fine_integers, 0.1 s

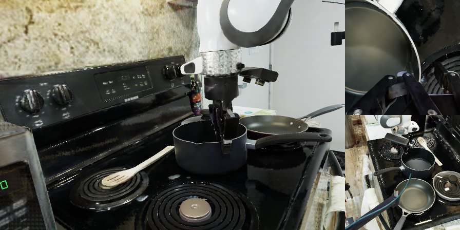R 536 87 140, -2 0 -100, -71 71 1, 37. Camera 301 557 364, 61 -75 -26, -79 -61 -9
53584,8684,13994,11918,-28865,-110,3655

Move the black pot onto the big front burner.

54440,8847,12646,11965,-29032,-73,3253
